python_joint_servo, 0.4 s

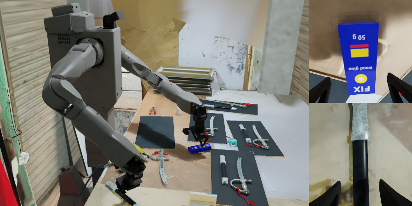R joints 0 -85 43 83 10 54 56, 277 -585 49, -35 35 -87, 71 70 0, 51. L joints 52 7 -72 -58 -46 -19 78, 641 -84 62, 6 2 -100, -38 93 0, 77. Camera 540 -1752 914, -10 93 -34, 99 11 0
right.servo_j([-0.002, -1.480, 0.742, 1.455, 0.174, 0.950, 0.974])
right.gripper.move(0.051)
left.servo_j([0.913, 0.127, -1.249, -1.012, -0.809, -0.325, 1.357])
left.gripper.move(0.077)

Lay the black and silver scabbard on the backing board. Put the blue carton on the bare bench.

right.servo_j([0.010, -1.434, 0.757, 1.433, 0.233, 0.944, 0.930])
right.gripper.move(0.052)
left.servo_j([0.891, 0.114, -1.269, -0.957, -0.836, -0.320, 1.300])
left.gripper.move(0.078)
